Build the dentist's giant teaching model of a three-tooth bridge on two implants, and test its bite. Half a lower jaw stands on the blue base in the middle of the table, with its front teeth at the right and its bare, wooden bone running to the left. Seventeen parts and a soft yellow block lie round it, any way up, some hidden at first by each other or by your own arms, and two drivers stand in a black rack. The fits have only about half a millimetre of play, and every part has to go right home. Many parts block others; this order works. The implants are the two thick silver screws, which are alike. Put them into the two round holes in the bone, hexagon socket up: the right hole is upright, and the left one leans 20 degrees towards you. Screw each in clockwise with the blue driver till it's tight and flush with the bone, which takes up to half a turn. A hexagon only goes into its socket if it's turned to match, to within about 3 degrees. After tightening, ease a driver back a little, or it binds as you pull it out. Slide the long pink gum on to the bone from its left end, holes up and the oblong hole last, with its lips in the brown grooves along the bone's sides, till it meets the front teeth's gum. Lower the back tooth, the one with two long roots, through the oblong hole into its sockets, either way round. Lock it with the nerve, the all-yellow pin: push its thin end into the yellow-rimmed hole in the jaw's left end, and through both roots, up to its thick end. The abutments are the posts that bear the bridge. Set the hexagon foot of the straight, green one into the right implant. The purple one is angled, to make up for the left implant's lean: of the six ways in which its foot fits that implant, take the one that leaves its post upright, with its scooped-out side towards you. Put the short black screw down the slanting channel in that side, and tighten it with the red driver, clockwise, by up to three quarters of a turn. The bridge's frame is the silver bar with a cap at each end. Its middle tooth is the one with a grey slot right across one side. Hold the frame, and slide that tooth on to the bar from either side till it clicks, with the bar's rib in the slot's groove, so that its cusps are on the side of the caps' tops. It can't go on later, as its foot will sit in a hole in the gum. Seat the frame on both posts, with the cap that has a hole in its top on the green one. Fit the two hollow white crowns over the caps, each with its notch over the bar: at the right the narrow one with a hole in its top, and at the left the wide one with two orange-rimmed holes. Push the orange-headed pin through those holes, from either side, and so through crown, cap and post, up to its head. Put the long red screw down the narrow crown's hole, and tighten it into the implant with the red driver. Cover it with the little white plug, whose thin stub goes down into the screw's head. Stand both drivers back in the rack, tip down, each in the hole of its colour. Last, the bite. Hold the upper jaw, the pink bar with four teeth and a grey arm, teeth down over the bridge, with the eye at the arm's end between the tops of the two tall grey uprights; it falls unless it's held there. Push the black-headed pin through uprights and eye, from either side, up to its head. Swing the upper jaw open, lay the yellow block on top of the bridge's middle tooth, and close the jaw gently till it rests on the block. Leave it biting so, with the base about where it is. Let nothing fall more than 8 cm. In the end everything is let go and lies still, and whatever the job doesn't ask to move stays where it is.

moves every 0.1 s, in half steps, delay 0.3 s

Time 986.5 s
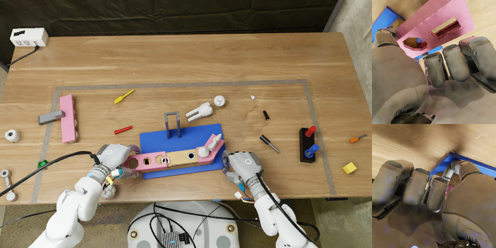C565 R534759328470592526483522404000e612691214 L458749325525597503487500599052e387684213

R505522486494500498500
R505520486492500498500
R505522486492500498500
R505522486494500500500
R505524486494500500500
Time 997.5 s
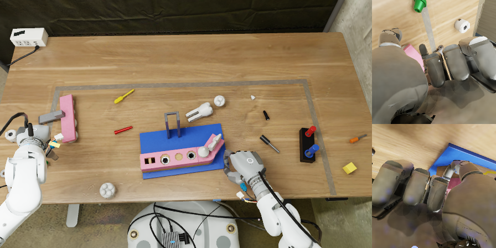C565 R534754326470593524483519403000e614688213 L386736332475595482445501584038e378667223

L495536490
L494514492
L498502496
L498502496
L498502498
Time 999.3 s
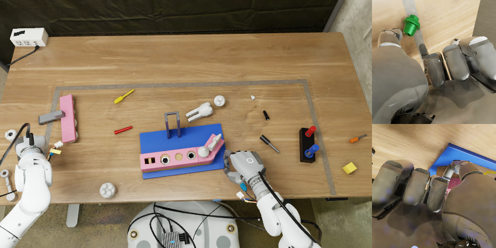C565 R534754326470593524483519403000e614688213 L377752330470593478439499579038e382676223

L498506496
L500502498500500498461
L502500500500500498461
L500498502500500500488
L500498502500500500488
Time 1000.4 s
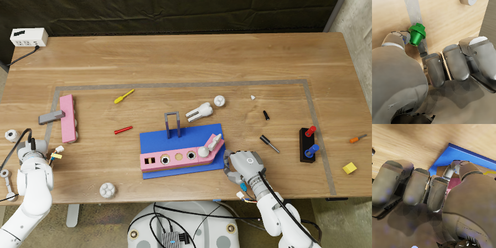C565 R534754326470593524483519403000e614688213 L376758328471593478439500579015e383678222

L500472500
L500460502
L500452500
L498468502
L498486502
hold
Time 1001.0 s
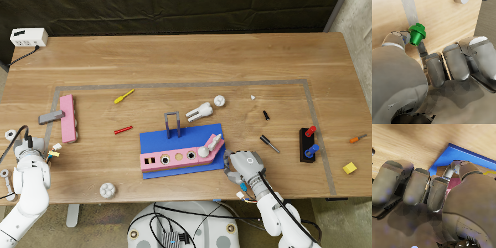C565 R534754326470593524483519403000e614688213 L376753328471593478439500579015e382676222

hold
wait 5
R514482501504498496500 L510480501504512498490
R526464501508498492500 L520462501510524499490
R522446503523496485500 L526438501516536497490
R512442499535494476500 L534432494518542493490
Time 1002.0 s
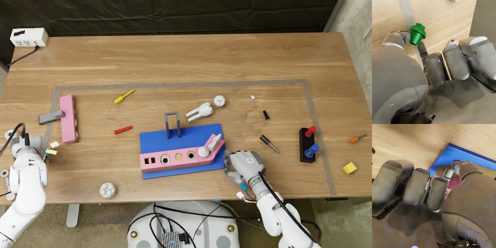C565 R535753326471593524484520403000e614687213 L376748329471593479440499580015e381672220

R492440494542492472500 L543420490521548489490e505484398
R476442491544492470500 L549418487521550485490e517504401
R461446488544490468500 L553412489523546477490
R452448491544490468500 L558406495523546473490
R448452495546492468500 L566408500522544469490
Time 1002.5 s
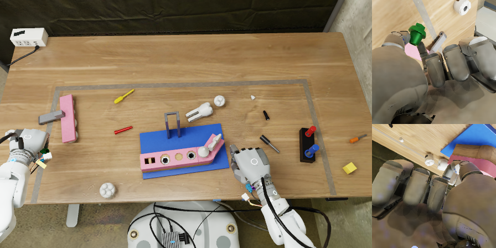C565 R539740328485588545492544411000e618682211 L387733331474597502470490595015e378663206

R446456497546492468500 L578410504520542467490
R448466497544492470500 L590418507516538465490
R454468500544492472500 L600422509512534465490
R464474500537494476500 L610434508508528466490
R472478501531496478500 L618444506504524468490
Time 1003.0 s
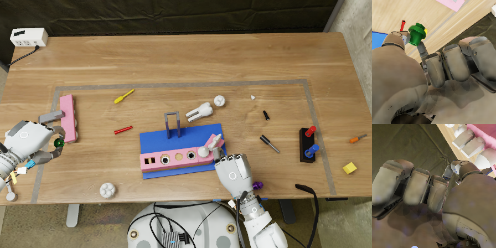C565 R528725326504562578518576438000e612690210 L408711329508596526507474596015e380663197

R482484501525496483500 L630460505499516472490e500516532
R488488501519496487500 L636472503497510474490e504526528
R494494502510498493500 L644484500495500474490
R496498502 L644494502493492476490
L649514494487486477490
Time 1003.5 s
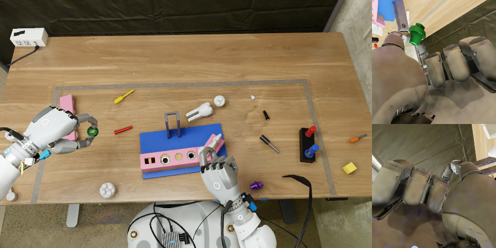C565 R520718326510532594539586467000e605697210 L440694331544586525518464592015e378662208

L649530492485478479490
L643550490485470479490e540596546
L641562488483466479490e576642548
L637572491481460475490
L637584491483454475490
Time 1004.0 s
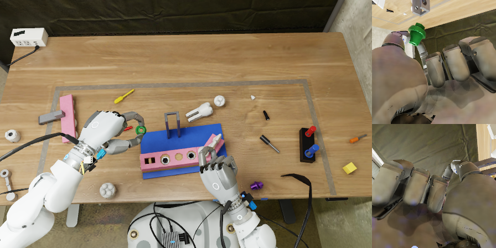C565 R520718326510529595541586469000e604698211 L472698333555579527495471595015e382671215

L629602485483452475490e683646516
L621614480483454479490
L593606481485468485490
L563588489491476489490
L526572495494486496490
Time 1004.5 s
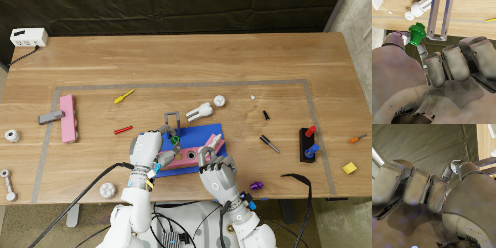C565 R519718326510529595541586470000e604698211 L496719333552574542452485586015e410704221

L514560493e534506468
L498530500e515502479
L496512500
hold
hold
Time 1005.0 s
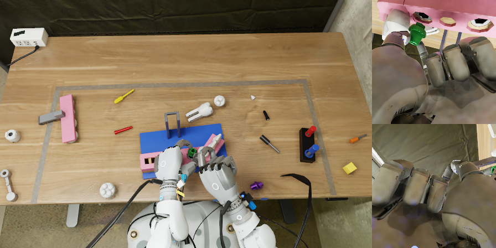C565 R519718326510529595541586470000e604698211 L506737332551573545440493580015e432712215

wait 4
L500502500502494502490
L500502500502490504490
L506504494498488502490
L508504494498488502490
L508504496500488502490
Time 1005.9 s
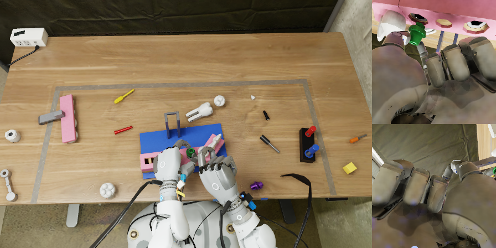C565 R519718326510529595541586470000e604698211 L505737332548574548437491577015e435713214

L506504496500490504490
L504508496500492502490e537498480
L504510496e531498476
L502514494
L498510496
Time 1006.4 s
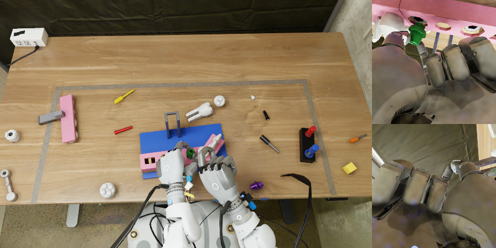C565 R519718326510529595541586470000e604698211 L506737332541575552430489570015e443713213

hold
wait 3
L500500500500504502490
L500500500500510504490
L500496502500508502490
L500494502
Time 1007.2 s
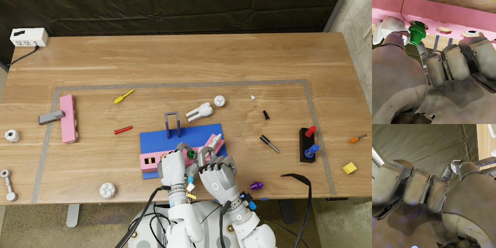C565 R519718326510529595541586470000e604698211 L506739331541575552429490570015e446713210

L502496500
hold
hold
hold
hold
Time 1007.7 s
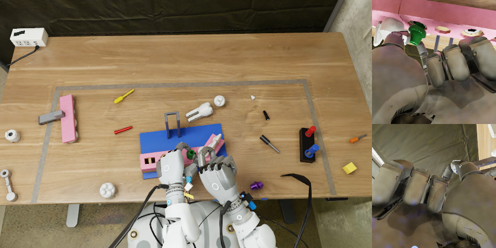C565 R519718326510529595541586470000e604698211 L506739331542576550432489573015e443713211

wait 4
L502502500
L502506500502502498490
L502510500
L494514498
L494514498
L494512498
L494512498
L496512496e511498489
L498512496e511498489
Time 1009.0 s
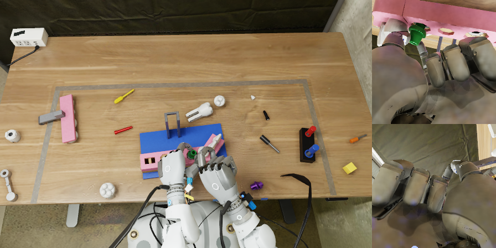C565 R519718326510529595541586470000e604698211 L507740331543574551433489573015e443713210

L498514496
L498514496
L500514494
L500514494
L500514494
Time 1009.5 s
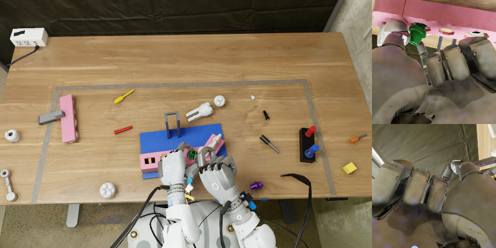C565 R519718326510529595541586470000e604698211 L507740332543574552433488573015e444713209

L500512494494500498490
L498512494494500494490
L496512496493500490490
L496514494493500490490
L496514494493500490490
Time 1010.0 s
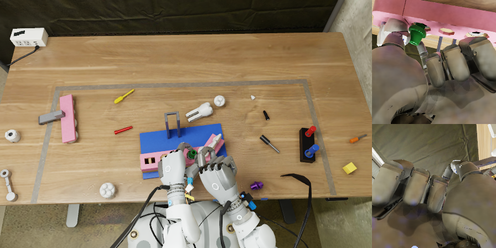C565 R519718326510529595541586470000e604698211 L507740332544574551432489573015e444713209

L496514494493500490490
L496514494493500490490
L498514494493500490490
L498514494494500494490
L498512494
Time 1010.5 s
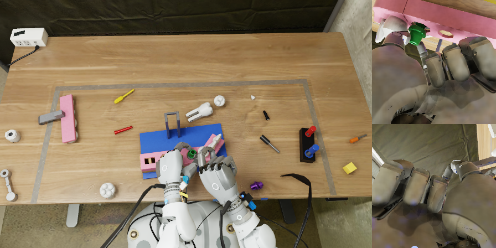C565 R519718326510529595541586470000e604698211 L507740332550571549432497573015e444713207

L498512494
L498514494
L498514494
L498514494
L498514494
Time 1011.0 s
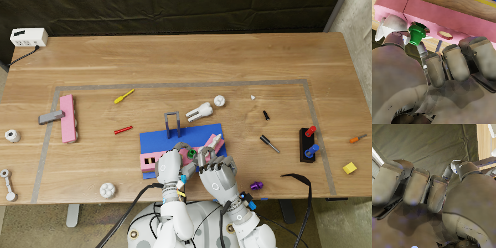C565 R519718326510529595541586470000e604698211 L506740332553569548432502573015e443712206

L498514494
L498512494
L498510494
L500500500500500500490
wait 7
L496502496
L494500494
L494500494
L494502496
L496500498500504500490
L496502500500508500490
L498502502500498500490
L500502502498484500490
L504502500498492500490
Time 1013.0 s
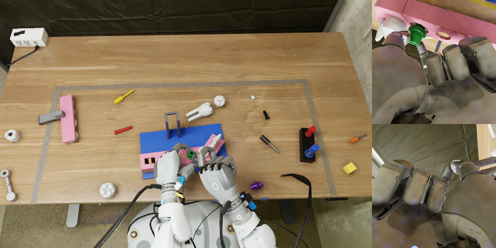C565 R519718326510529595541586470000e604698211 L505740331555569547433502575015e442712205

L504500498498504500490
L500500498500510500490
L500500498500512500490
L500504496500498500490
L500504496500484500490
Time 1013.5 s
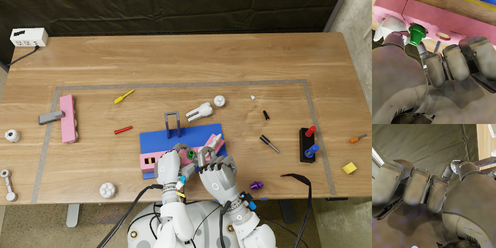C565 R519718326510529595541586470000e604698211 L506740331554569548432502573015e444712205

L500504496500492500490
L500504496498506500490
L498504498498506500490
L498504500
L500504500
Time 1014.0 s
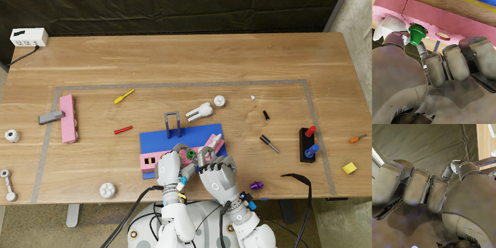C565 R519718326510529595541586470000e604698211 L505740331553569549431502572015e445712205

L500504498
L500504498
hold
hold
hold
L500500500
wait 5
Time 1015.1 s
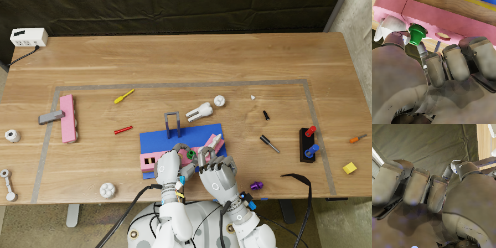C565 R519718326510529595541586470000e604698211 L505740331554569548432502573015e443712205

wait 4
L502498498
L504498498
L502498498500504500490
L500500496502510500490
L500500498502498500490
L498504500500486500490
L500504500498492500490
L500502500500504500490
L500500502500510500490
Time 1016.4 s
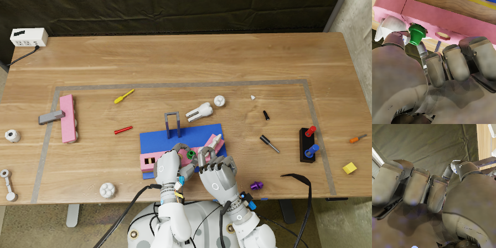C565 R519718326510529595541586470000e604698211 L505740331554569549432502573015e442712205

L500500502500512500490
L502498502500498500490
L502498502502484500490
L504498498502492498490
L504498496500506498490
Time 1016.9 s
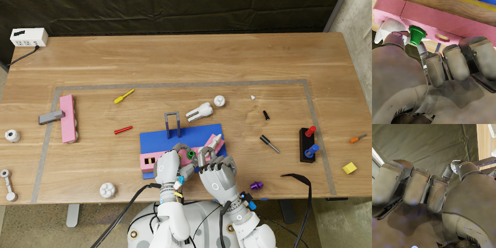C565 R519718326510529595541586470000e604698211 L505741331555570547433502575015e441712205

L500502500500506500490
hold
hold
hold
hold
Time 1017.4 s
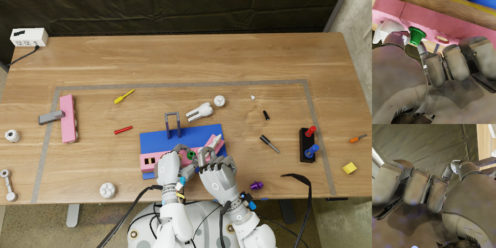C565 R519718326510529595541586470000e604698211 L505742331553569548431502573015e443712205

hold
hold
L500498500
L500500500
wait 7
R508506492490504493500 L500500500500500500518
R517514485481508489500 L500500500500500500518
R528516469471512484500 L500500500500500500513
R534522458465514480500 L498496502
R545526442459514476539 L496492500
R552534435453516473539 L496488498
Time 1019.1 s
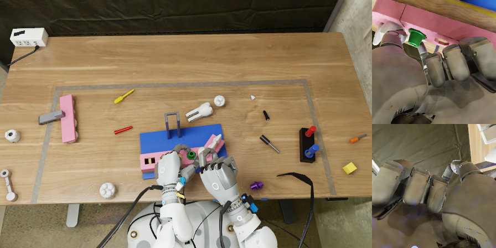C565 R522720325516537591544580460000e608694210 L506742331554570548432503573026e443712205

R558540431451518473522 L492484496
R562546433451518473500 L492480492
R563554445455516474500 L489472487
R564558457457516476500 L485466485
R559558475463514478500 L490476491
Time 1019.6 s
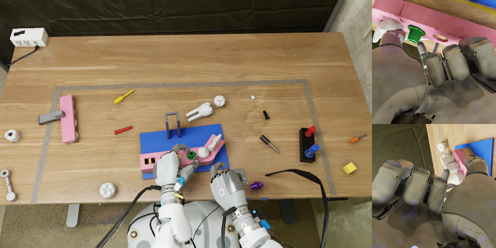C565 R535730310541563566549545426036e618681208 L504741330553570548432502573027e442712204

R550552495473512483500 L498490496
R537542512486506491500 L502496498
R529536518
R517520511
R508510500
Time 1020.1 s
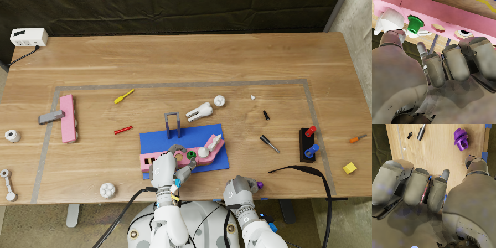C565 R550746302560571536544508411036e620679212 L502736328554570548432502573027e440712203

hold
hold
hold
hold
R508502504494506504513
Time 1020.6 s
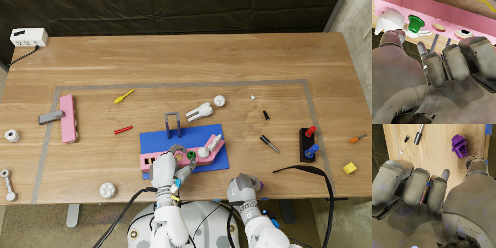C565 R553749304561571536544507411036e620679213 L502736328554570548432502573027e440712203

R516504509485510509513
R523500521481514511506
R529498528479514513500
R528502530481514513500
R530504530485512509500
R527516521492506504500
